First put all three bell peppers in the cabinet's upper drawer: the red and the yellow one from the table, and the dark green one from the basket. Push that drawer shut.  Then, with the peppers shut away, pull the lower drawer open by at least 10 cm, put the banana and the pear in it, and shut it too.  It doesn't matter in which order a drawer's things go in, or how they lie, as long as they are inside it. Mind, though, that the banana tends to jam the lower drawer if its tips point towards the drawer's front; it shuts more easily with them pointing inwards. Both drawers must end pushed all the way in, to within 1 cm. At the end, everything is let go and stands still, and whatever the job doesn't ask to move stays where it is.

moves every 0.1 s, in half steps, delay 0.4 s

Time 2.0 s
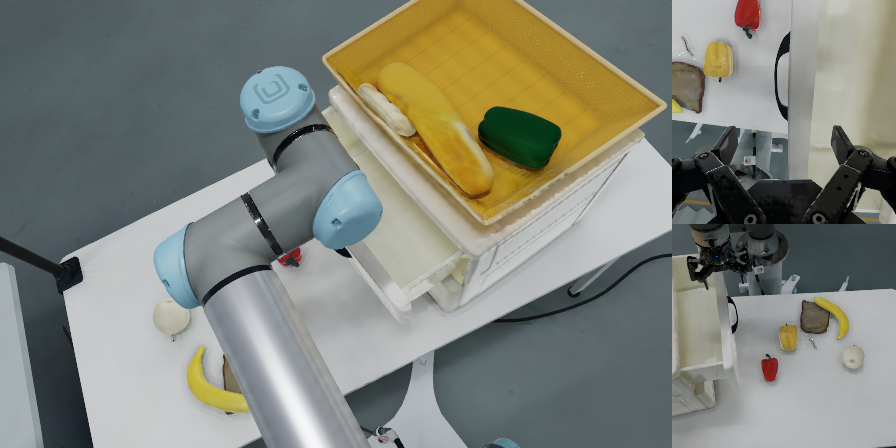C565 R467677330500600500416500446088

R499524497
R498534499
R498534499
R498532499
R498534499
R496532499
R496534499
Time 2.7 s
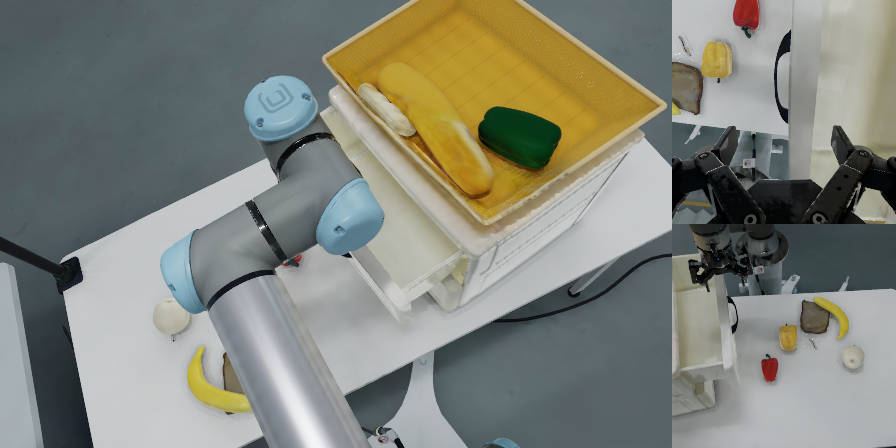C565 R467681330500600500415500447088

R496532499
R498528499
R493520497
R488516493
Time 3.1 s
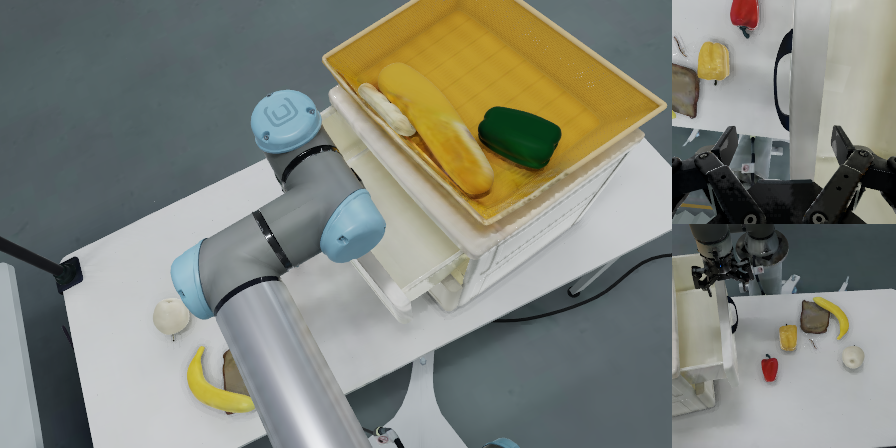C565 R467687330500600500415500447088

R479510488
R476506484
R472502483
R473502481
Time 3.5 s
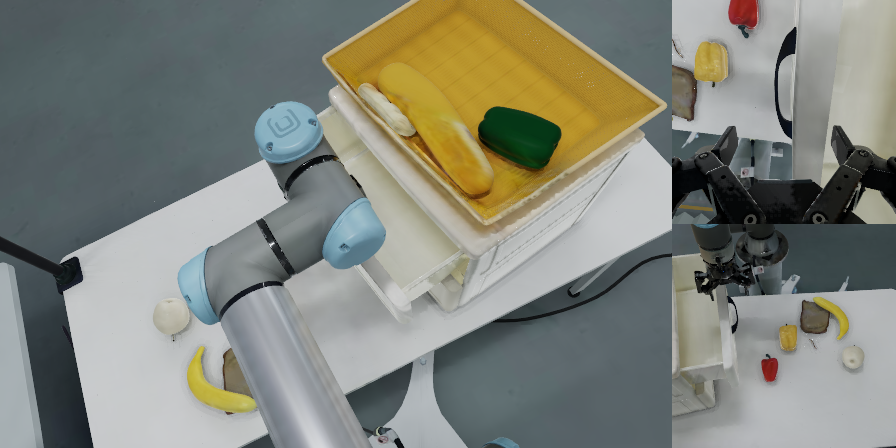C565 R466691329500600500415500447088

R471502480
R471502480
R471502480
R472502483
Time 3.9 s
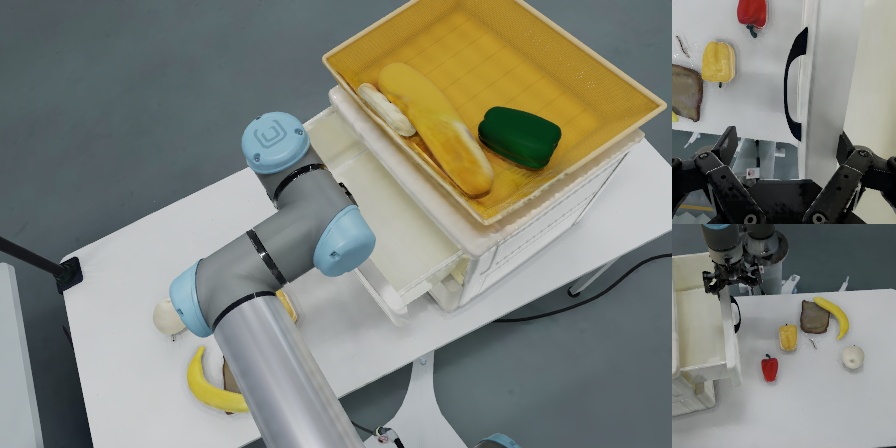C565 R461692326500600500415500447088

R483500489
R493500495
hold
R500490500
